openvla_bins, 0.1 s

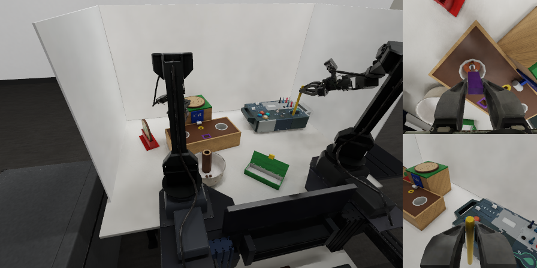R 476 -208 922, -73 -1 69, 61 -47 64, 11. L -95 -49 932, 1 80 60, 44 -54 72, 23. Camera 664, 0 -81 -59

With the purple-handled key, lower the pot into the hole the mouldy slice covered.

128 128 128 128 128 128 0 128 128 128 128 128 128 0
